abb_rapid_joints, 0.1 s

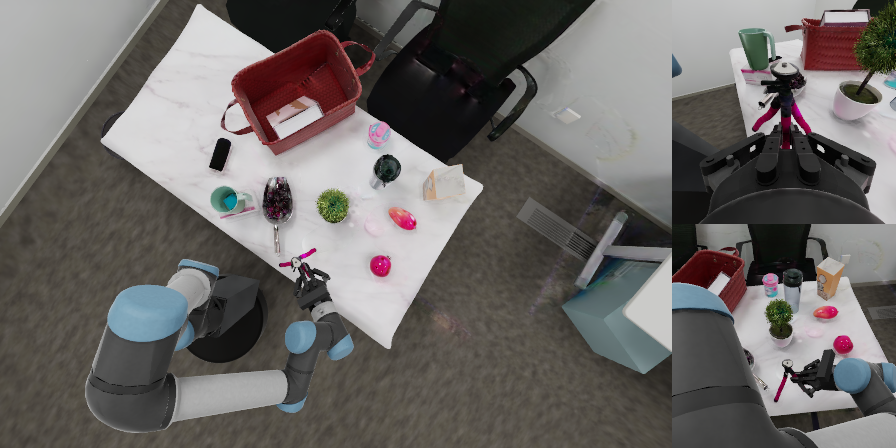R joints -185 -77 120 -87 -56 -152, 325 244 103, -55 61 -58, 74 67 0, 9. Camera 401 364 1154, 0 4 -100, 98 21 1
MoveAbsJ [-184.9,-76.9,120.2,-87.1,-56.1,-151.6], vmax, fine, tool0;
g_MoveTo 9.3;

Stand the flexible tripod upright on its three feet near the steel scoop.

MoveAbsJ [-185.0,-75.0,121.2,-90.1,-56.2,-151.6], vmax, fine, tool0;
g_MoveTo 0.0;
